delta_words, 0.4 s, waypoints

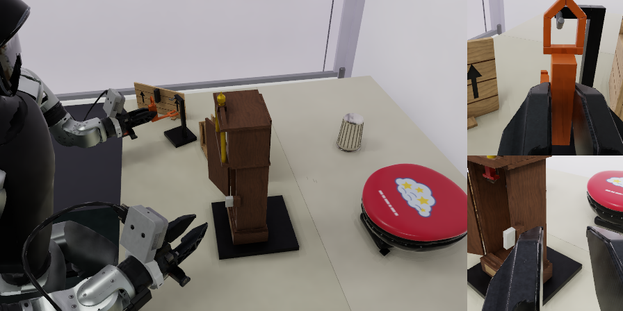R -59 459 414, 65 -1 76, 76 0 -65, 21. L -212 580 899, 85 -2 53, 53 -2 -85, 10. Camera 679, 0 63 78, 100 1 0

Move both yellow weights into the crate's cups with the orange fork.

R right 0 tipaway 0 L right 14 down 9 away 11 ccw 1 tipleft 2 close 10
